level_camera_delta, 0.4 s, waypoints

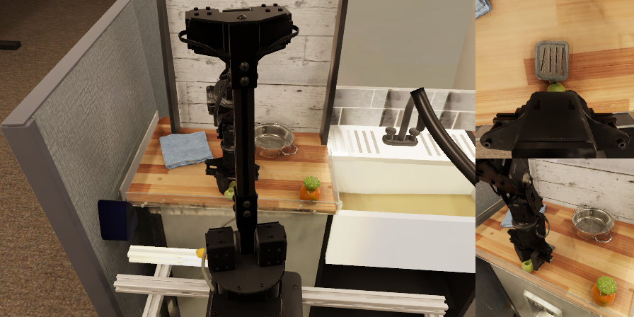R -14 505 555, 0 100 -2, 98 0 -19, 21. Camera 523, -1 62 78, 100 1 0

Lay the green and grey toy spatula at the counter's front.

R500500500500500500519
